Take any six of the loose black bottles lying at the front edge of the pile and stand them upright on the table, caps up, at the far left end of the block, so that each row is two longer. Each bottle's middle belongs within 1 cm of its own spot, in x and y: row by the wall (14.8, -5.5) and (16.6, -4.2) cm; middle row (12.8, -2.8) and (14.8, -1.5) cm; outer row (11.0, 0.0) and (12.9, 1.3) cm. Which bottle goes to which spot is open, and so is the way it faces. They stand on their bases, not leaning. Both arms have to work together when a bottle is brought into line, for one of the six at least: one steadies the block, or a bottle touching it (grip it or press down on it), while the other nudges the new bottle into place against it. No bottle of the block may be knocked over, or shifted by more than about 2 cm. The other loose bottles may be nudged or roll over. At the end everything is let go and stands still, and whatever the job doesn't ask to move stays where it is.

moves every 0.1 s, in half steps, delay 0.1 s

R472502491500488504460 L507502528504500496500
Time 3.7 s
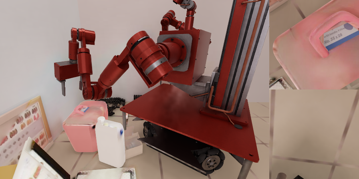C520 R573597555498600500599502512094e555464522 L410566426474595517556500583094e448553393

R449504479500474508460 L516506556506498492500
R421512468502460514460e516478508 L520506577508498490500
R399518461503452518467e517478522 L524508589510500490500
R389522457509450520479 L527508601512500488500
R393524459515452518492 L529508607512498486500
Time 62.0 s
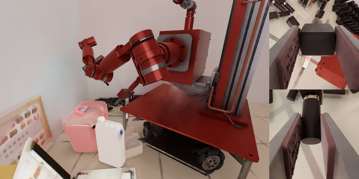C520 R460630519439578512561537570015e541516531 L437569504525582552577451541030e448532408

R544486557454596495490
R541488553458596499490
R541492549458598503490
R539494547460598507490e511508542
R537494545464596509490e513514542
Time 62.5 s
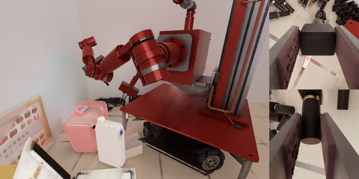C520 R470627533457586527584549477015e542510535 L437569504525582552577451541030e448532408

R533494539468598515490
R531494537472600517490
R527494533475598523490
R525494529481598527490
R521496525487594532490e502528504
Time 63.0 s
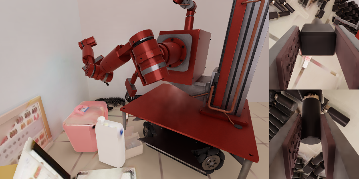C520 R479625542471588538514544411015e543513540 L437569504525582552577451541030e448532408

R519496523489596536490e500536500
R517498519493596540490
R517496521497594542490
R518496517499592544490
R517498519503592544490
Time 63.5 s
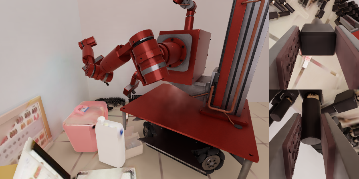C520 R483624549481580557423524440015e543522535 L437569504525582552577451541030e448532408

R521500523507586544490e499552468
R527500527509582544490e503554470
R521526521505544524490
R512550516500508504490
R506548508
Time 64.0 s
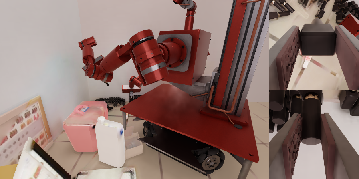C520 R488629554493574566400499490015e543533528 L437569504525582552577451541030e448532408

R504538504
R502520502
R500506498
hold
hold
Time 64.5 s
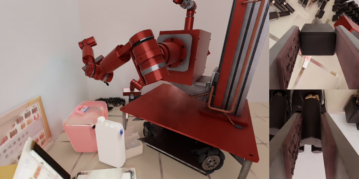C520 R489633556493574566400500491015e544538527 L437569504525582552577451541030e448532408

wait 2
R500508500
R498514500
R500514500498500498490
R500510500
R500508498
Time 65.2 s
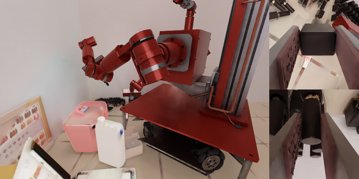C520 R488636556494574566400500490015e544539525 L437569504525582552577451541030e448532408

R500508498
R500504500500500500514
R500500500500500500508
hold
hold
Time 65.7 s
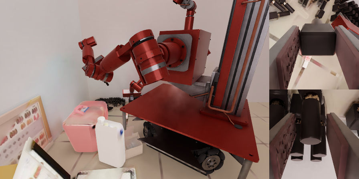C520 R488637556494575566400500490025e544540525 L437569504525582552577451541030e448532408

hold
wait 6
R500482496 L510520514504500498490
R502464492 L521538529510502496490
R487468482500480500517 L537558543514504496490
R471478469498460500517 L546570555518506497490
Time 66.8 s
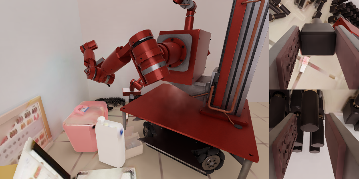C520 R487632553490575565401500484035e544536530 L441576509527578556576447537030e451538409

R463496469496440500505e512474568 L552574560520506497490
R459514469494424498500e522482579 L554574562518504497490
R471534479496430500500 L560570564518504497490e530532509
R480548489500438502500 L560566564520504499490e528524511
R492556502508460506500 L562564564520504501490
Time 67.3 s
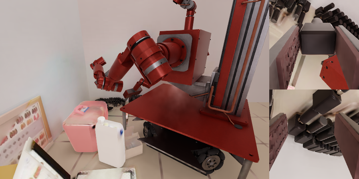C520 R478637545454577545429499430041e548533543 L456595526531566569577440522030e461549412

R502562506512478510500 L566558566520504501490
R506552504510488510500 L572552562518498503490
R508540504508496510500 L580542560520490505490
R504522502504498504500 L587540552520486505490e552554491
R502508498 L593540547518482507490e538544489
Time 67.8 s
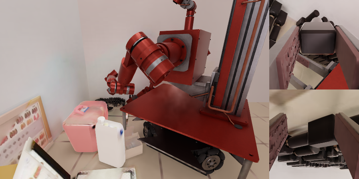C520 R479649547444569545437500422041e552543544 L476609543525553581579440515030e474557416

L579542526512488506490
L572542508508496506490
L546532497
Re506510504 L528520493
Re506510504 L512510496
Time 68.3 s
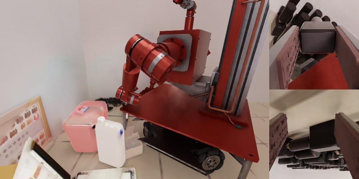C520 R478649546443569545438500422041e553544544 L492618546518548586580442516029e481564414

L504504498
hold
hold
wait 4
L500506496500502500490
L502512492500506500490
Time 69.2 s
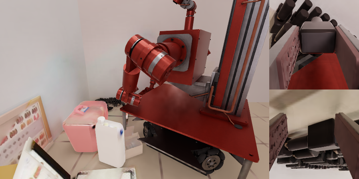C520 R479649546443569545437500422041e553545544 L493619545519548586580442515030e482565413

L500512494
L498510498e508498504
R502502504 L500508500e510500504
R504502506502502500500 L502508500
R504504506 L500508500
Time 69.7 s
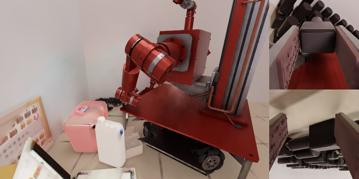C520 R479649547444569545437500422041e553545544 L492621544520548585580442514030e481564414

R506504508 L500506500
R508502510
R510500512
R510500512
R510500510e510504514
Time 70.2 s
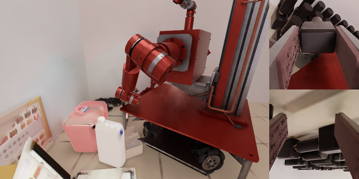C520 R481650549444569546437500423041e554545546 L492622545520548586580441514030e481563414

R508500508e510504512
R508500508
R506500506
R502500504
hold
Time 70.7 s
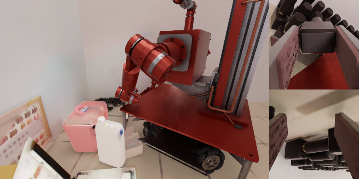C520 R483650551444569546437500422041e556545548 L492622545520548586580442514030e481563414

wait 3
R502500500
R504500500
R504500500
R504500500
hold
hold
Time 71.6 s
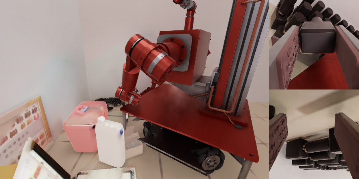C520 R483650551444569546437500422041e556545549 L492622545520548586580442514030e481563414

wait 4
R496498494
R492496490496500498500
R496498494 L500488502
L498476502
L464456507498502500490
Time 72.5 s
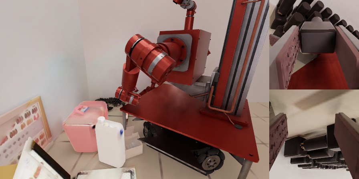C520 R483649551444569545437500422041e555544548 L492620545521548585580442514030e479563414

L432442510496502498490
R488476488500506500500 L410440485486506494490e446454506
R479452477500510502500 L403448459476510489490e440442504
R459424465510498502500 L403448447480512491490
R445406456518488501500 L406444441484514496490
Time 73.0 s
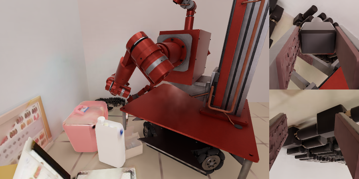C520 R480642547446569548434501425041e552540546 L473607540528557577578440516030e467552415

R435404456540458489500 L412444437492516498490
R429406460563432480500 L416440436500518500490
R429410458571428482500 L418438434504520502490
R433414462576426486500 L422438430506522504490
R437406450572432506500e492478486 L424434430510522506490
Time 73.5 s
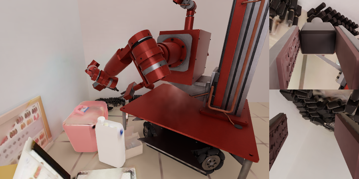C520 R462617536429552547480548415041e544527536 L450592522541560569581441503029e452537411

R442400436561436526500e500500498 L428436430512522508490
R468406423547436553500 L444450440512518508490e476446489
R490412414532434575500 L459454455512514506490
R506440424516444564500 L479478477506508502490
R514460440507456550500 L494492496
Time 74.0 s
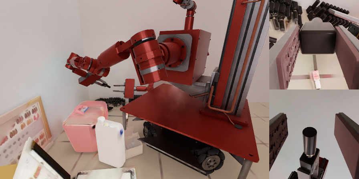C520 R452591516400492504491580440041e546534534 L435579506548556567584448484029e445524407

R509480470503478526500e520550505
R504500490502494506500e510516508
hold
hold
hold
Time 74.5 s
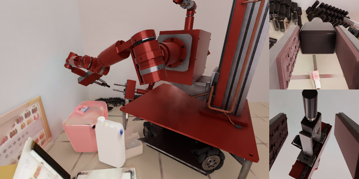C520 R453588512402480494487579441041e549542534 L435579506549556567583447484029e445523408

hold
R484500504500502496495
R468500509500502494495
R454496513500500496492
R448498513500500498494
R462498509
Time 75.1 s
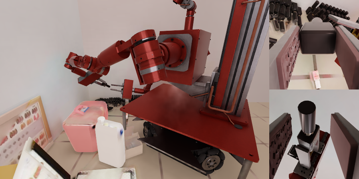C520 R446589514402483495489580441032e548541534 L435579506549556567583447484029e445523408

R476500505
R488500502500500500469
R498500500500500500469e504504508
R500500500500500500485e504504510
R500500500500500500486
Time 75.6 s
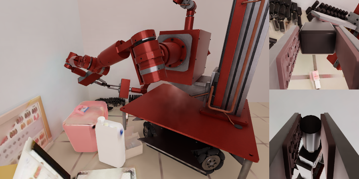C520 R441588516402483495489580441015e548543533 L435579506549556567583447484030e445523408

R500500498500500500486
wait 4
L500500500500500500514
L500500500500500500513
L500500500500500500508
hold
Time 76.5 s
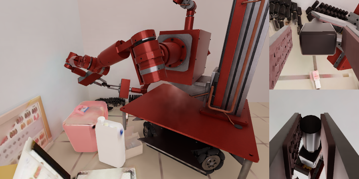C520 R441588515402483495489580441015e548542533 L435579506549556567583447484043e444523407

hold
hold
R508504510522508491490 L490488486500500500540
R515510522545516481490 L479478471500500500540
R521514537567524470490 L477468479488482500536
R529520547583530458490 L480462491478466499516e466588417
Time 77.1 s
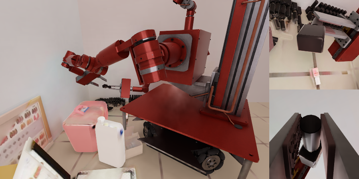C520 R444591519400498503497596472015e546534535 L430573504546557568584447488090e442524404

R534526555583530450490 L498480496468454495500e482566441
R538530557582530446490e486442490 L494488508466446497500
R544538561578528438490e488452484 L494494516466446495500
R550546565572528430490 L493496518468448493500
R558552566560528424490 L495496520470448493500
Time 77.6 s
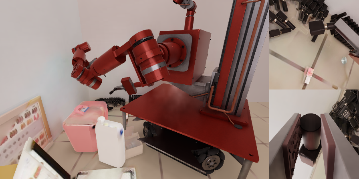C520 R455600534413531538545582536015e542519532 L429571505521575563573445540094e439531396

R566554570552532419490 L497496520470446493500e534476563
R574556564534538423490e495528470 L499496518476458493500e538480561
R582562556518542424490e502568486 L504498516482468493500
R580572554506538438490 L500498508492482498500
R567576546497530456490
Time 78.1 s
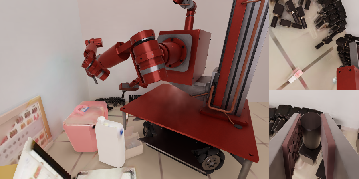C520 R475617554471559575595509529015e540525521 L429569510504586551546454576094e445524409

R543572531497516478490
R525564519498506494490
R510548510
R502536506
R500520502
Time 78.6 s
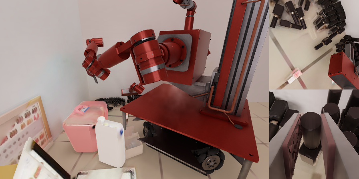C520 R481631560483562577598499522015e544540518 L429569509503586551546454576094e446524409

R502508498 Le506508504
Le506508504
hold
hold
hold
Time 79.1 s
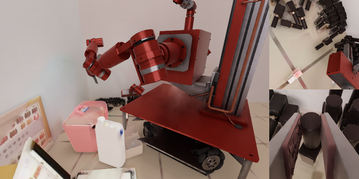C520 R481632559483563576598500522015e545543518 L429570509503586550546454576094e446525410

hold
R502506502500500502490
R502510506
R506512506498500502490
R510512506
R512506506
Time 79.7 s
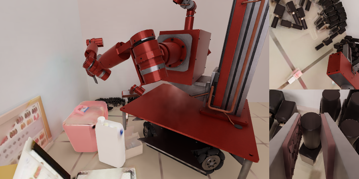C520 R483635560483563576598501522015e545543520 L429570509503586550546454576094e446525410

R514502500
R510502498
R506504500e506510514
R502506500e508514510
R498506500
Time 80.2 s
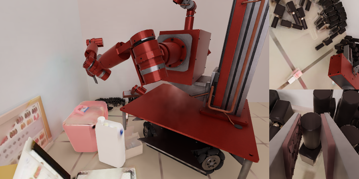C520 R485635560482563576598501522015e546544523 L429570509503586550546454576094e446525410

R500504500500500500514
R500502500500500500508
hold
hold
hold
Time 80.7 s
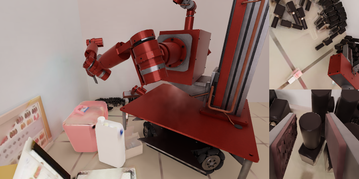C520 R485636561482563576598501522024e546544523 L429570509503586550546454576094e446525410

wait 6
R500486496
R500472494
R502454490
R507442482
R517438472490490498500
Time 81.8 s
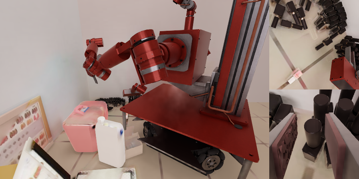C520 R485629558482563576597501523023e545538527 L429570509503586550546454576094e446525410

R523440465482482495500e504424588
R517448482490490498517e508454560
R504456498496498500517
R500476498498500500505
R500494502
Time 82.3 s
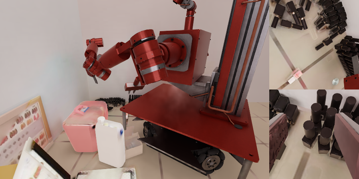C520 R488616552478570568595502530040e544525539 L429570509503586550546454576094e446525410

hold
hold
hold
hold
hold
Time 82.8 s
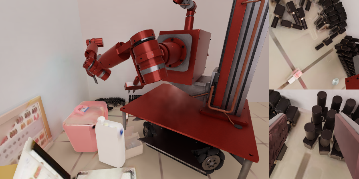C520 R489616553478570568596502530040e544524540 L429570509503586550546454576094e446525410

hold
hold
hold
hold
hold
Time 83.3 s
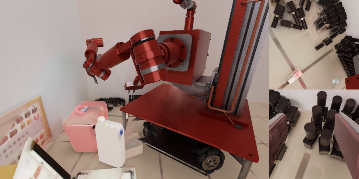C520 R489616553478570568596502530040e544524540 L429570509503586550546454576094e446525410

hold
hold
hold
hold
hold
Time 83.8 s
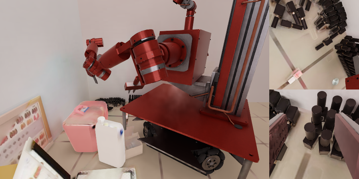C520 R489616553478570568596502530040e544524540 L429570509503586550546454576094e446525410

done
